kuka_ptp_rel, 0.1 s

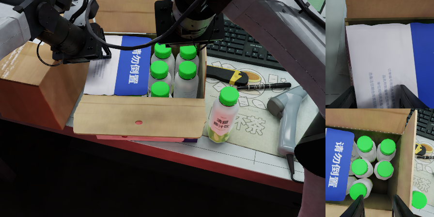R joints 48 108 133 -93 24 42, 309 -72 327, 54 -2 -84, 1 -100 3, 30. L joints -23 102 93 -52 13 -18, 392 105 191, 34 -38 -86, -20 -92 33, 44. Camera -121 -6 751, 54 -3 -84, -6 -100 0

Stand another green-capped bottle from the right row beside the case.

R: PTP_REL {A1 0.83, A2 1.49, A3 -0.78, A4 0.62, A5 0.50, A6 2.49}
R: GRIP(29.8)
L: PTP_REL {A1 -0.01, A2 -0.06, A3 -0.10, A4 0.11, A5 -0.02, A6 0.00}
L: GRIP(41.0)
